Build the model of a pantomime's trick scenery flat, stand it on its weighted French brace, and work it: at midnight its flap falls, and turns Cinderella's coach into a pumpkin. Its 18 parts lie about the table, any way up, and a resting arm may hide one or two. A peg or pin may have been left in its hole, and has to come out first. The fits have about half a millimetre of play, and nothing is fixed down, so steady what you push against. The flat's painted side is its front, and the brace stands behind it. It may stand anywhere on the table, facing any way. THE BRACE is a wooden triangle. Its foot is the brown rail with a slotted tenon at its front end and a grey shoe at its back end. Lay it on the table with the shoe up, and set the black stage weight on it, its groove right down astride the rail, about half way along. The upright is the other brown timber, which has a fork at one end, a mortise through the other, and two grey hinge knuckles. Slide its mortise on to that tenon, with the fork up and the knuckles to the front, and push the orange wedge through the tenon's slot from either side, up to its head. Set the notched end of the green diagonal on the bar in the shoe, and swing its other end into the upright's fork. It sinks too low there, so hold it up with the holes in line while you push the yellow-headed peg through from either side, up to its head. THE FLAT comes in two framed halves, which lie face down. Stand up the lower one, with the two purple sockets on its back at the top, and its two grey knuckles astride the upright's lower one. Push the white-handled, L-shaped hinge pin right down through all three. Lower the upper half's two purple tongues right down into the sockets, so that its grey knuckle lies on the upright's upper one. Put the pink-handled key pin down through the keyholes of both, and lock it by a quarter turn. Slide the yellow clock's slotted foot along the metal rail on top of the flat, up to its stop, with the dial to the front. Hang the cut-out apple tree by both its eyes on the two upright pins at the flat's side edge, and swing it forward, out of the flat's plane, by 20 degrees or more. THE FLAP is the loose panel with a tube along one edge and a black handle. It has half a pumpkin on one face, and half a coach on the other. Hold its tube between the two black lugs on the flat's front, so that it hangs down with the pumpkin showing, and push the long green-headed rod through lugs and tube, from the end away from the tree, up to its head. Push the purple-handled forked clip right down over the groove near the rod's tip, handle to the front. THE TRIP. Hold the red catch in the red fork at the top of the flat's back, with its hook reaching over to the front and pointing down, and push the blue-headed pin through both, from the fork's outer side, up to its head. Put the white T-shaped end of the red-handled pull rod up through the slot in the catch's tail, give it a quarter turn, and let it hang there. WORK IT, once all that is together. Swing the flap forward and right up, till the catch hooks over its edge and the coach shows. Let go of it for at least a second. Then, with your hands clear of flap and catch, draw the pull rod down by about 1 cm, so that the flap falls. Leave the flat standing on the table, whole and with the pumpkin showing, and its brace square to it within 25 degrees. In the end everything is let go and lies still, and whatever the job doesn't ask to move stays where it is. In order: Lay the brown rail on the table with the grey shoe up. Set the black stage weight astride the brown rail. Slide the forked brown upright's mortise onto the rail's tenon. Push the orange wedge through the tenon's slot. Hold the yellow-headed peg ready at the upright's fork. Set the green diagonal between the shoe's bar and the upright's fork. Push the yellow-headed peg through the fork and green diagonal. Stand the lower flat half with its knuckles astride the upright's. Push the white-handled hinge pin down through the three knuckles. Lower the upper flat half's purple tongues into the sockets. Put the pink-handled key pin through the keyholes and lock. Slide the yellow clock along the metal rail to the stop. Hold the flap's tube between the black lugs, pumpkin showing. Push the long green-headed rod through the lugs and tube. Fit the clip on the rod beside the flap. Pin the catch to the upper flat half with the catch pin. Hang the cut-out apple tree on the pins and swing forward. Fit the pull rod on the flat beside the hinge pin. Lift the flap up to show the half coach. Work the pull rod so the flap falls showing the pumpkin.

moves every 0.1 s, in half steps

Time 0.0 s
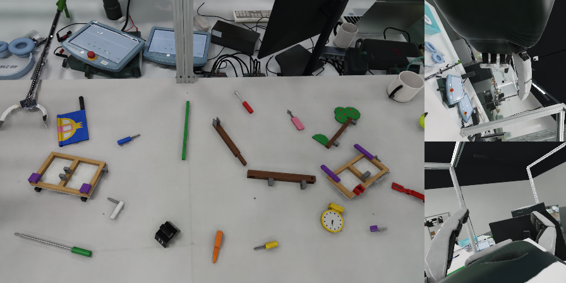C558 R688596411427461556549528583094 L357570385595508529471506595095

L501514494493498496460
L501526488485496493460
L502554472469492483480
L503572460458490476500
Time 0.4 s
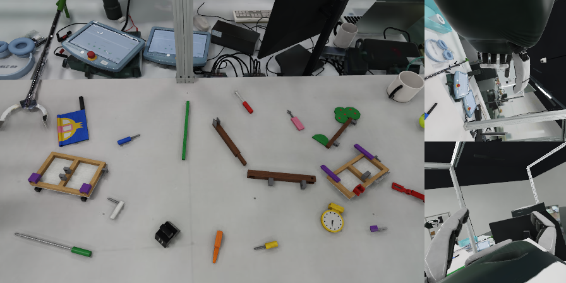C558 R688596411427461556549528583094 L357577382595505531468520593054

L503594441446482467500
L501602433442478464500
L497604421441472464500
L492600418441472464500
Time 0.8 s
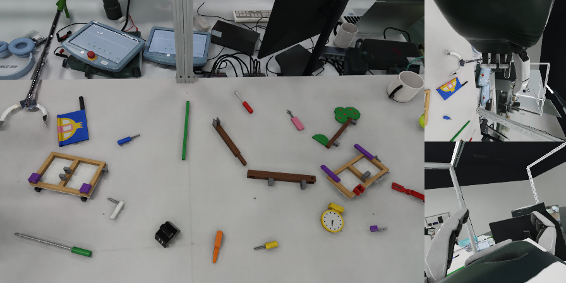C558 R688596411427461556549528583094 L357595369590498544465559573053

L489594411442468466500
L486592409444466467500
L483584402447462472500
L480580399449460474500
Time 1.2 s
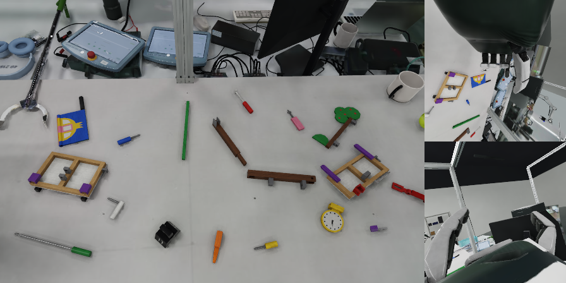C558 R688596411427461556549528583094 L354611352577501564467586539053

L481566403456462478500
L481558412461466481500
L486542427470472487500
L488534438476478490500
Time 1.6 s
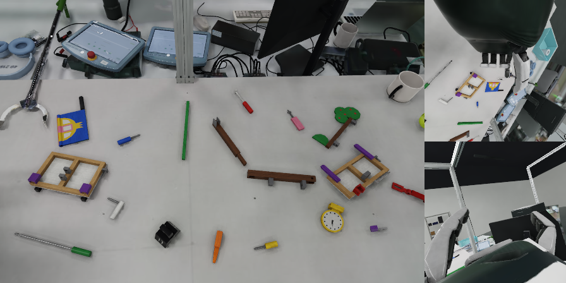C558 R688596411427461556549528583094 L351621337562510577472595511053

L493520459485484494500
L494514472491490496500
L499506487497494497500
L499502494
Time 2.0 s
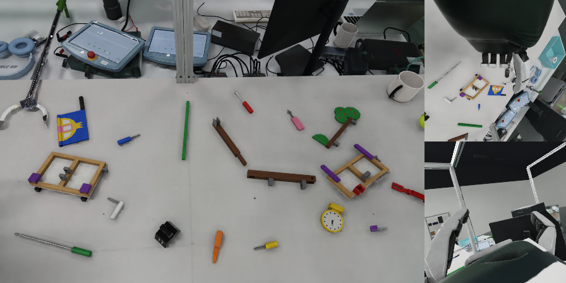C558 R688596411427461556549528583094 L350624332558513581474596504053

hold
hold
hold
L517498508500504500500
L531500515500506498500
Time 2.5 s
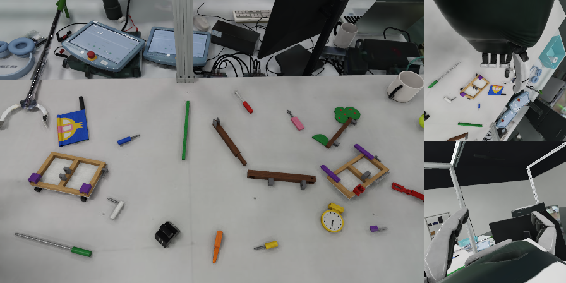C558 R688596411427461556549528583094 L351624332559512580474597504053

L566502527501514496500
L589504535502516492500
L620502542504522491500
L630502542504522491500
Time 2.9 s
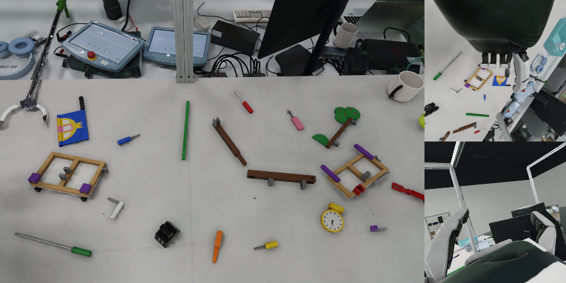C558 R688596411427461556549528583094 L368624339567508573479597508053

L627500535504522491500
L615498528502520492500
L590498518502516492500
L575500515501514494500
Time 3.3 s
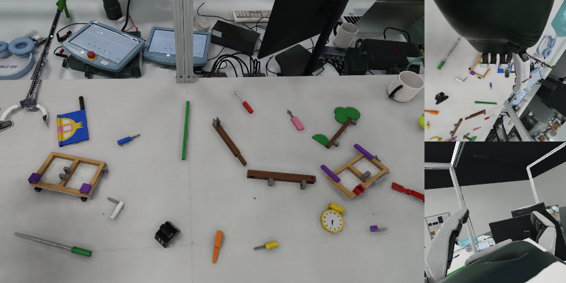C558 R688596411427461556549528583094 L388624343576503565485598512053

L551500510501508496500
L539500507501506496500
L520500502
L508500502
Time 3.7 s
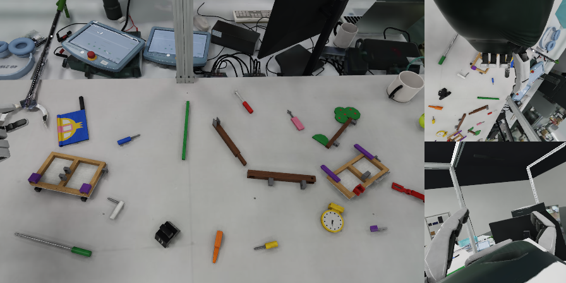C558 R688596411427461556549528583094 L394624344578501562488598513053

hold
hold
L509500504495494497500
L519500508490488491500
L540500515480474481500
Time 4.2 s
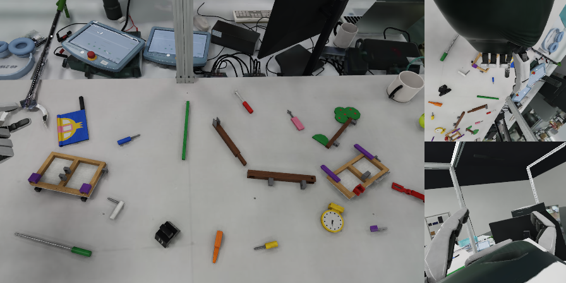C558 R688596411427461556549528583094 L396624346575501566491599508053

L551502518473464473500
L567506513464450467500
L569510505461444464500
L570516489457440466500
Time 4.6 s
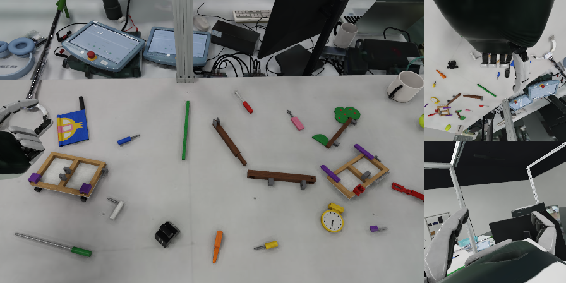C558 R688596411427461556549528583094 L408625347552505585512598487053

L566518480456442469500
L559518466458446476500
L550516460462452479500
L538514459471460485500
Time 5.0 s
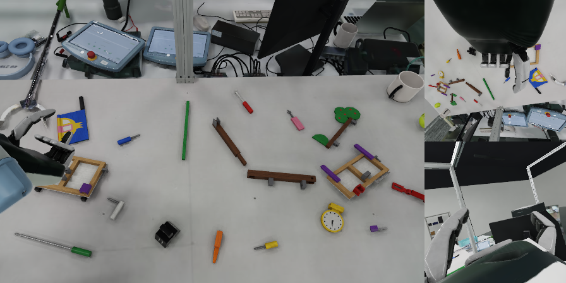C558 R688596411427461556549528583094 L418628342523523595534589470053

L531512462474468488500
L521508472483478494500
L515506479487486495500
L507502489494494499500
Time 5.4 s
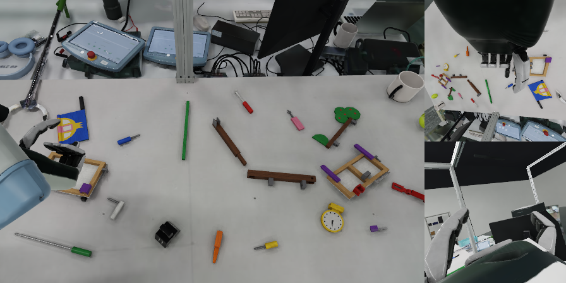C558 R688596411427461556549528583094 L421629337511532594542584466052

L503502497
L502500500
hold
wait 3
L514500509504504501500
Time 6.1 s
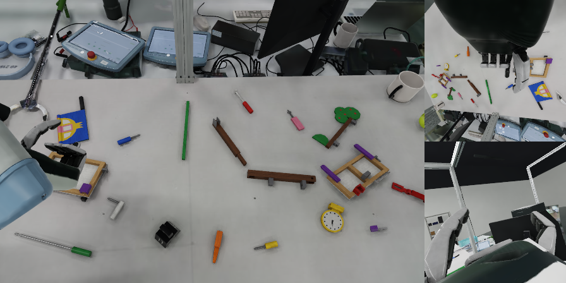C558 R688596411427461556549528583094 L422629337511533594542584466052

L528500521506508501500
L558498544511518505500
L579496557515526507500
L607492570521534509500
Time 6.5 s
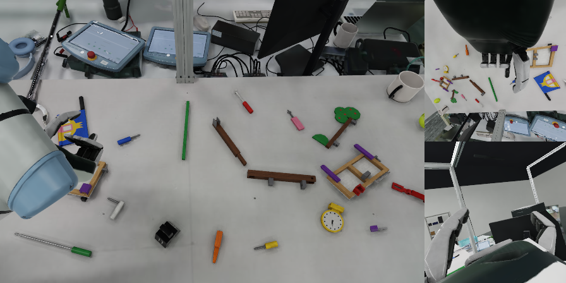C558 R688596411427461556549528583094 L433629345522526594535588467052

L620492575523538509500
L631490573524540512500
L634492568524542512500
L637490558524542514500
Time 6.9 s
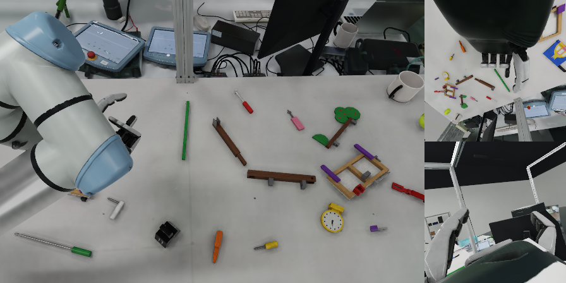C558 R688596411427461556549528583094 L456628357544515589521594474052

L637490554524542514500
L641488546526542514500
L644490541526544514500
L645490531525544516500
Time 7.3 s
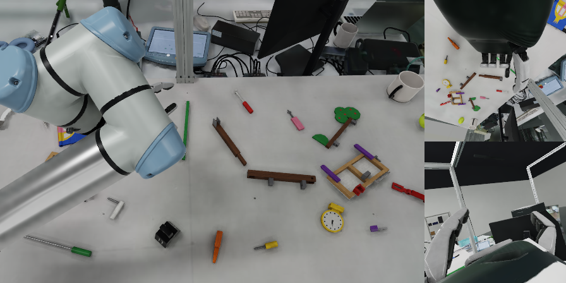C558 R688596411427461556549528583094 L482626366565507575506599485052

L644490527525544516500
L631490518523540516500
L619492511522538513500
L594494503518530512500
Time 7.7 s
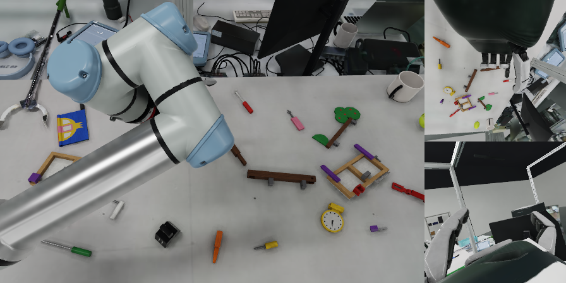C558 R688596411427461556549528583094 L505625369582505557495600499052

L578494501516526510500
L551496501511516507500
L539496501507512504500
L518498500
